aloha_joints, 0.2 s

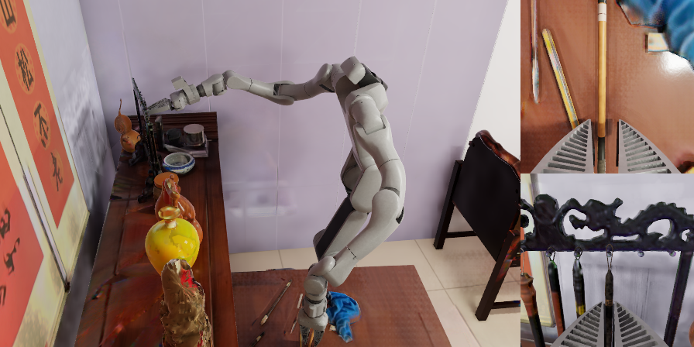R joints -36 -44 -13 -91 48 -39 1, 826 -312 563, 95 20 -26, 21 -98 0, 8. L joints 92 66 10 -72 43 -33 -45, 225 556 27, -1 0 -100, -90 44 1, 27. Camera 517 1572 1486, -8 -82 -56, -99 10 0
[1.603, 1.152, 0.167, -1.250, 0.752, -0.572, -0.780, 0.23, -0.629, -0.760, -0.234, -1.580, 0.845, -0.689, 0.023, 0.06]

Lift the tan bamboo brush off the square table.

[1.576, 1.135, 0.187, -1.224, 0.770, -0.579, -0.769, 0.23, -0.629, -0.760, -0.234, -1.580, 0.845, -0.689, 0.023, 0.00]
